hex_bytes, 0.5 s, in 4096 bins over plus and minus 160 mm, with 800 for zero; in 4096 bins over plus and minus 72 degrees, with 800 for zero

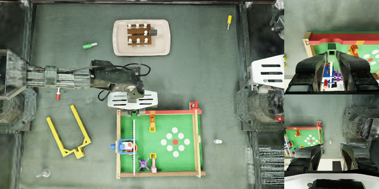R 293 520 117, 0 100 -1, 100 0 1, 35. L -15 781 79, 4 96 -27, 100 -3 3, 16. Camera 858, 2 98 18, 100 -2 0

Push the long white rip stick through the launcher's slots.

8008008008008008004B377680681E800800800FFF
